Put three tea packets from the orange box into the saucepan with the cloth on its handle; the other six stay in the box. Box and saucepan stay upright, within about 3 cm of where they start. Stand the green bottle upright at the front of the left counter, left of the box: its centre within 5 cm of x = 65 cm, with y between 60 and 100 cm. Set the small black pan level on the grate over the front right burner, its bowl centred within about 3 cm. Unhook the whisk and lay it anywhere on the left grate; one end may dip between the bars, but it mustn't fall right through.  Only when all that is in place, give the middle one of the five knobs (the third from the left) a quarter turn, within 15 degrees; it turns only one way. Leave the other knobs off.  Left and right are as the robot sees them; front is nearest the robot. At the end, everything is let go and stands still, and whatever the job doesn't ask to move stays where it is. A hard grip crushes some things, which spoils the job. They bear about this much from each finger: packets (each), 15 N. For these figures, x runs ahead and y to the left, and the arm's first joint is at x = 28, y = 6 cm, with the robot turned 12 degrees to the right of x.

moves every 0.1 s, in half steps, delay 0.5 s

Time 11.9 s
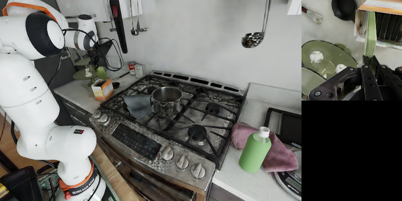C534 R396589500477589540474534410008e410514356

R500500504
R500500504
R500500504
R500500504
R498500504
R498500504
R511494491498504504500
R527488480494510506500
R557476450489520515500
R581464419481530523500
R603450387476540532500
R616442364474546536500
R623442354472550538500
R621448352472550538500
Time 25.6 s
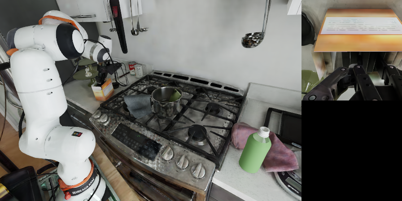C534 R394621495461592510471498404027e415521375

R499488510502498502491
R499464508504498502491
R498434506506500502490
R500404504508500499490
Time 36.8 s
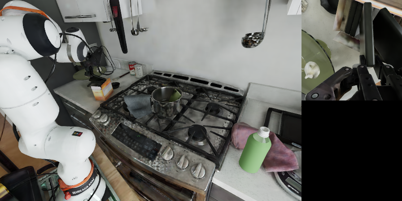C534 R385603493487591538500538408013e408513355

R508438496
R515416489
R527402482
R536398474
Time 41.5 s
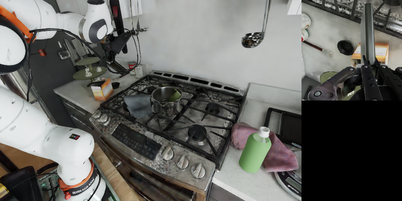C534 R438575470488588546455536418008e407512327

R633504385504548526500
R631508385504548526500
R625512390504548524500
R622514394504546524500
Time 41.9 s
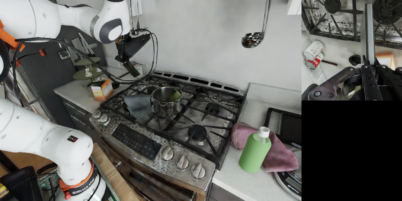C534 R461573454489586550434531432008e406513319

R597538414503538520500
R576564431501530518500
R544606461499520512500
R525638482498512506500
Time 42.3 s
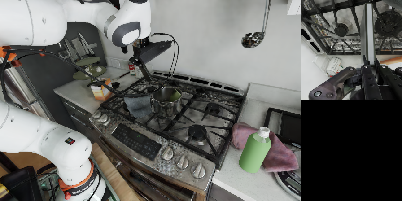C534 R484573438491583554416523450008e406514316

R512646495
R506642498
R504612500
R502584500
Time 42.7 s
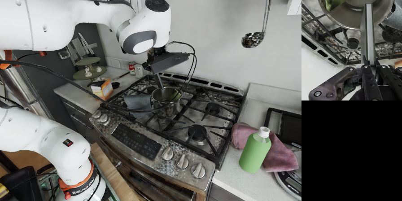C534 R499578424493581558407515468008e407514316

R504558500
R504544500
R504526500
R504516500
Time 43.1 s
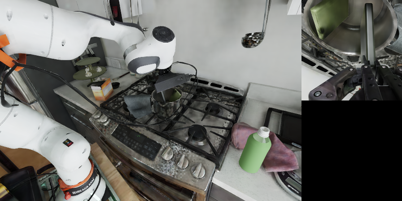C534 R501601423493582557405512471008e411513320

R504508500
R504504500
R502502500
R502504500
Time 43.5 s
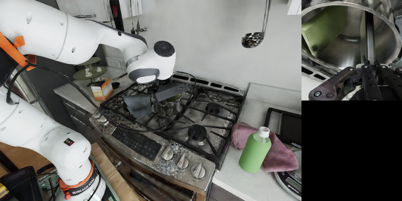C534 R500608423493582557405512471008e413512323

hold
hold
hold
hold
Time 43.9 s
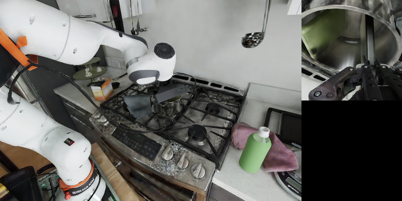C534 R501609423493582557405512471008e414512323

hold
R498500498500500500516
R498502498500500500516
R498482498500498500514
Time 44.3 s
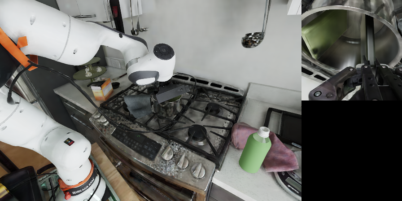C534 R501609423494582558405513471008e414512323

R500460500
R488432507502496498500
R477410512502494496500
R438422530503484486500
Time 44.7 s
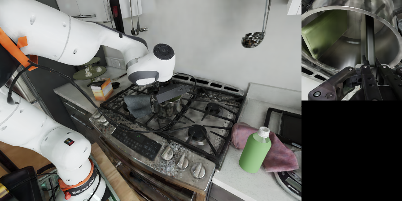C534 R501609423494582558405514471014e414512323

R407444544504476476500
R369474558506466466500
R346498568507460455500
R330508571509456451500
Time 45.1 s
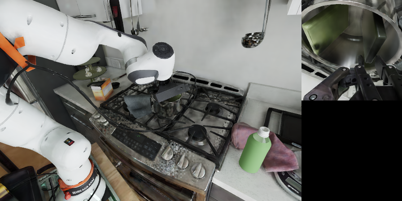C534 R501606424495581559406516470024e413512322

R326510569513454449500
R326506565515454449500
R326502561517454449500
R325500559517454449500
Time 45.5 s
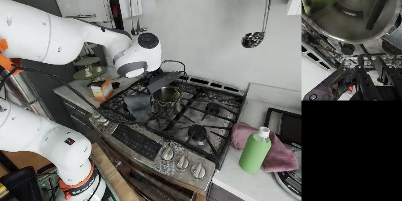C534 R486598435497578562415530458024e408514314

R325500557519456449500
R325500555519456451507
R325502553517454451507
R325508553517454453506
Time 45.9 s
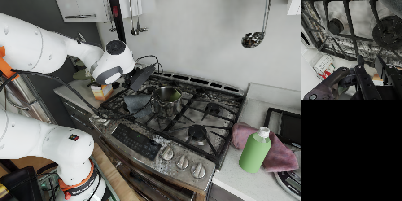C534 R463600446502575566434550444024e407516309

R325512555517454453500
R329516555515454455500
R333520555513456457500
R355520551512462463500
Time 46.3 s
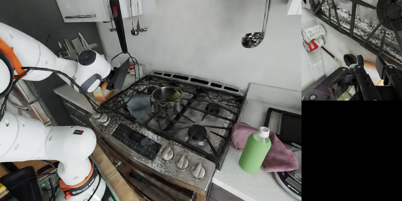C534 R436601454504568573464570438028e410516308

R373516550510468469500
R405510546507476478500
R431504544505482484500
R462500538503490492500e487496553
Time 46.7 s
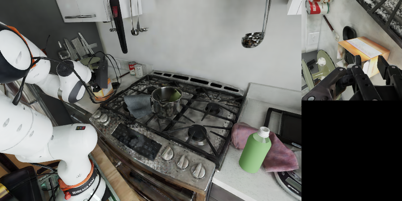C534 R407602461501559581500581441031e411513318

R480498531502494496500
R490496527
R489496523
R489494521
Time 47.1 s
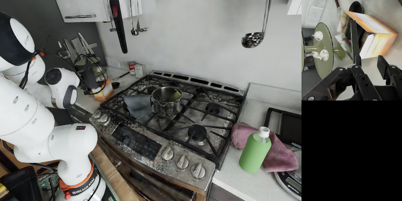C534 R391604463497555583518582446031e407512327

R489494519
R489496517
R493500512
R494502506
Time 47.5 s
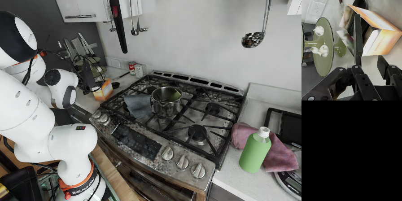C534 R389604465496555584522582447031e406511331

R496504502
hold
hold
hold
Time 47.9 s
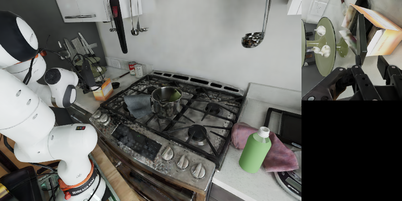C534 R388603467496554584522583448031e406511332

hold
hold
hold
hold
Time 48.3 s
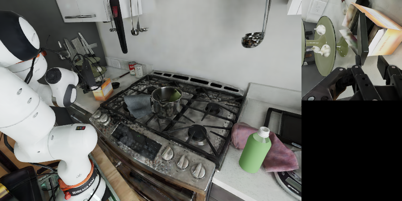C534 R388604468495554584522582448031e406511334

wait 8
R501506510
R500512524
R501522540502500500500
R502532556
R502534562504500502500
R502534564
R501526552
R500516538
R500508530506502500476
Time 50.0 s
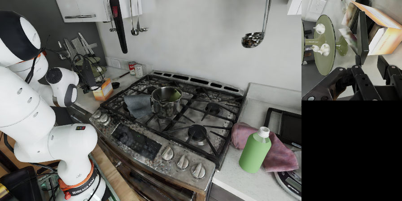C534 R387605470494555583523582448031e406511337

R499502522506502500476
R501502520506500500479
R501502518504500500488
R501504516
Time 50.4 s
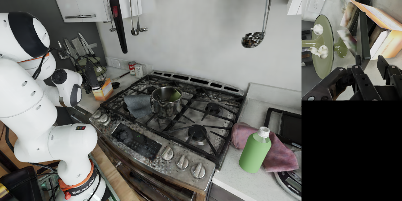C534 R387609475493555583522582447031e406512344

R503504516
R503488514
R503474512
R504456506500506504500
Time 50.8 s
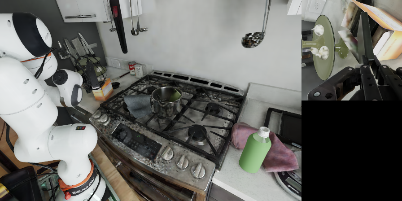C534 R387609476493554584522583448009e406512347

R508444501496510506500
R516430493489520517500
R517420485484524525500
R517420483484524527500
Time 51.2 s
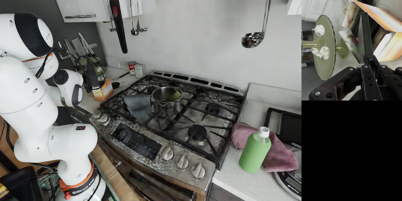C534 R387608478493553584522583449008e406512347

R515424481486522525500
R513444481489516517500
R513462481491512513500
R509480483492508506500
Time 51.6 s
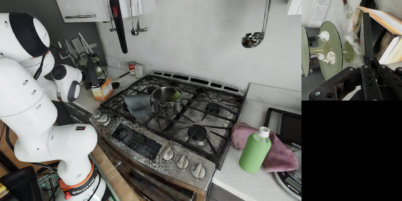C534 R389602479497556583510583445008e404512341

R505492486494506504500
R501498488e485506477
R499502488e493504482
R501504488
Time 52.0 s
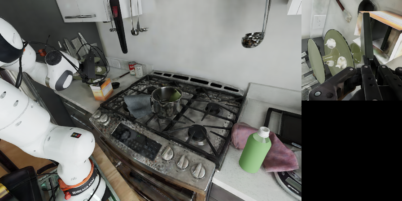C534 R390593478498559580496580441008e398512330

R505506486
R505504486
R505500488
R505498492
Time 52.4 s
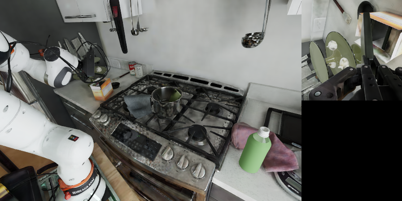C534 R391590478499560580492579440008e393514326

R504498496
hold
hold
hold
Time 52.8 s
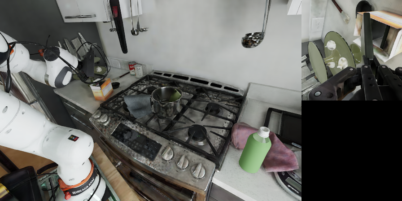C534 R391591477499562579491578439008e393514325

hold
hold
hold
hold
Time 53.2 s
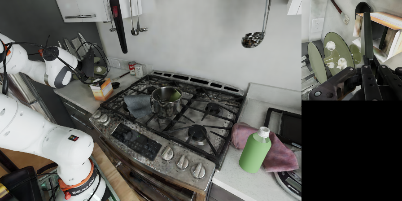C534 R391591476499562579492578439008e393514324

hold
hold
hold
hold
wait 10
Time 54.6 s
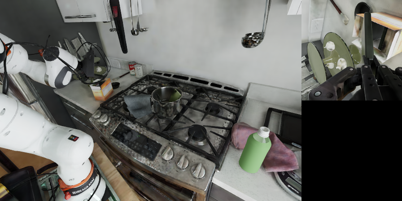C534 R391591476499562579492578438008e393514324

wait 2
R520494495498502504500
R535488490497506508500
R577474475493512518500
R606462461488518527500
R633446447486522535500
R646434437485526541500
R654432428485528543500
R653436424485528545500
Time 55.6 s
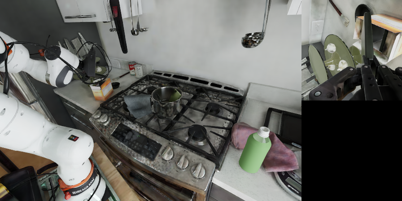C534 R395591477500562578489578438008e393514323

R653446422485530543500e494512462
R651454422483530541500e501506482
R649462422482530539500
R649468422480530539500
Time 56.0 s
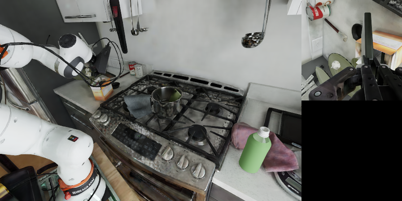C534 R416585472499569573470569434008e394515317

R649474422480530539500
R652478426481530541500
R654486428478530539500
R654494430474532540500
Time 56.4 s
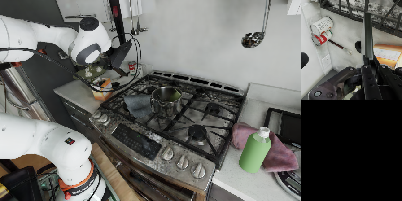C534 R442577461496573568446556436008e393517312

R656500430472534538500
R654504430470536536500
R652508432470534536500
R650510432470534536500
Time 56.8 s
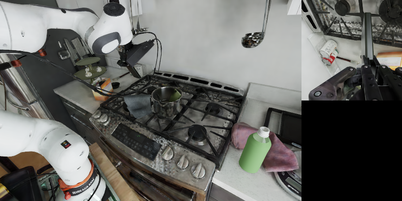C534 R470572445492578562425536444008e396515316

R627532446476528532500
R606552459478524525500
R563594482485514519500
R530626498491506513500
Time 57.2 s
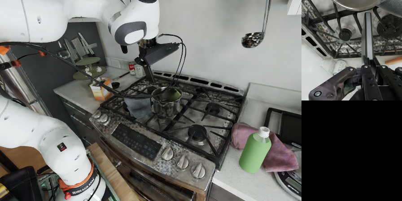C534 R491573433490584554413519455008e403512324

R505636510497500508500
R495634512
R487608515
R483582517508498499500
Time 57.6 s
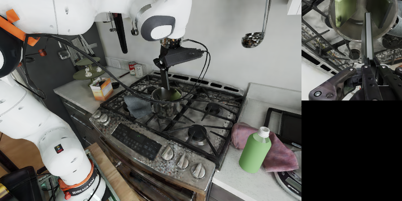C534 R511578422487588546405502469008e414511334

R481556519508498499500
R481540519508496499500
R481522519508496499500
R483510521508496499500
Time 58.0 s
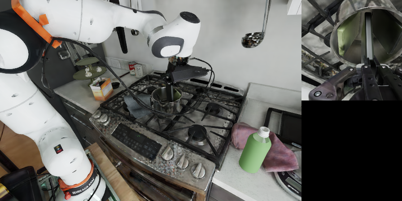C534 R515600421484590540404496472008e422512340

R483504521510496499500
R483502521510496499500
R483502519508498499500
R483502519508498499500
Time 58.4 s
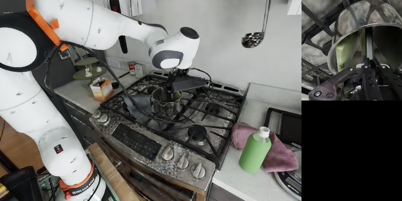C534 R515608420484590540404495472008e424512342

R483502515506498500500
R487500509
R490500503
R492498499
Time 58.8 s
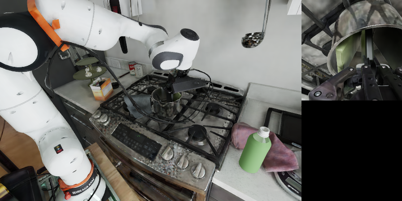C534 R515608421484590541404496471008e424512342

R496498496
R498498496
hold
hold
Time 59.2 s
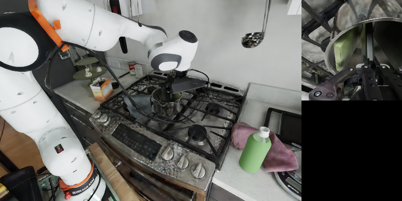C534 R514609423484589543404497471008e424512342

hold
hold
hold
hold
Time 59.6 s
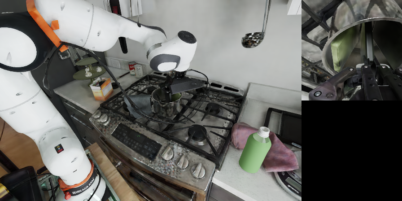C534 R513609423484589543405497470008e423512342

hold
R500498502500500500511
R500500502500500500511
R502482500500500500510
R502466500
R506434496
R505408490
R514410473496512502540
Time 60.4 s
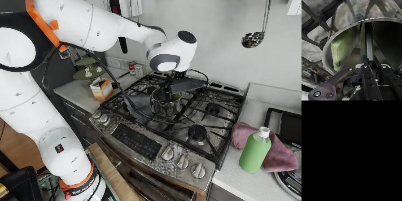C534 R513609423484589543404497471014e423512341

R521422457494522504540
R539448427492544504538
R554470402492560504529
R568484379492572504520
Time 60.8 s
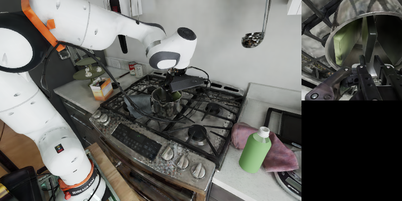C534 R514602424485588545405499470019e421512340

R574494369492578503511
R574498365492580503500
R574498367494582502500
R574496369494582502500
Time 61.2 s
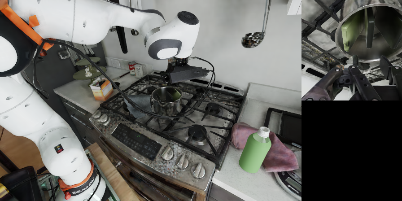C534 R518592419491587548402499482044e418511336

R574496371494584502500
R574498371494584502500
R576498371494584502500
R576498373496584502500
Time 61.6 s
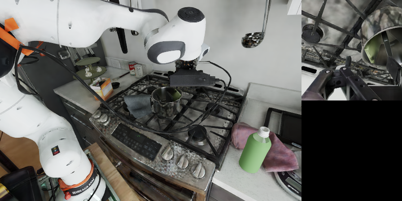C534 R532589398510588547403498525060e413511332

R578498373496584502500
R580498375494582502500
R584502374494582502500
R587502382494580502500
